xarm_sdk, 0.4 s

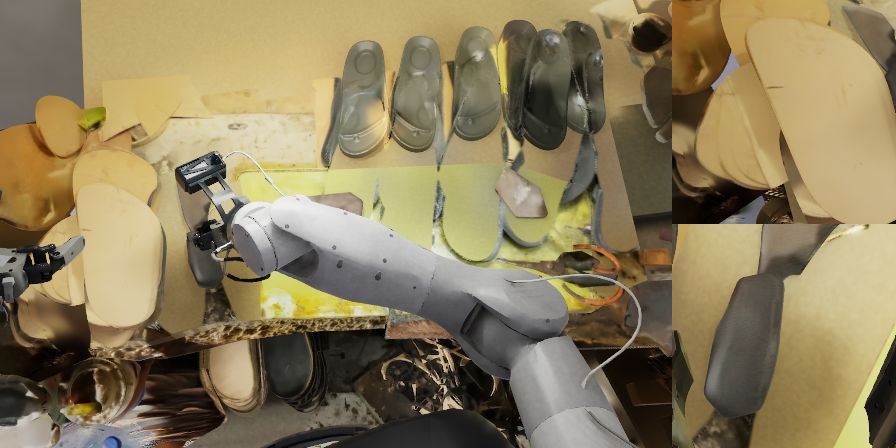R 506 146 74, 44 46 -77, 46 -85 -25, 90. L 457 352 248, 78 -19 -59, -25 -97 -2, 126. Camera 127 2 957, 37 -5 -93, -14 -99 0
right.set_servo_cartesian([506.2, 146.3, 74.2, -162.3, -35.8, 17.7])
right.set_gripper_position(603)
left.set_servo_cartesian([457.2, 352.3, 248.1, -177.9, -53.8, -16.2])
left.set_gripper_position(850)

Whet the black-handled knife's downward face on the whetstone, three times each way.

right.set_servo_cartesian([506.3, 157.6, 74.1, -160.3, -36.3, 12.8])
right.set_gripper_position(594)
